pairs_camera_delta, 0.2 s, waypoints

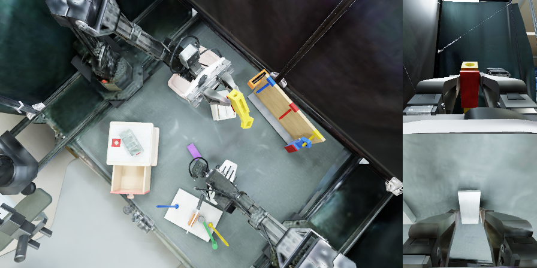R 101 193 851, 27 28 92, 50 -86 12, 26. L 79 -89 556, 57 50 -65, -71 70 -9, 24. Camera 885, 0 -14 -99

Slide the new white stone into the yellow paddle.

R: position x=-9 y=-13 z=-37 rotation rx=+1.7 ry=+0.5 rz=-3.8 grip=-26 | L: position x=+0 y=+0 z=+0 grip=-24
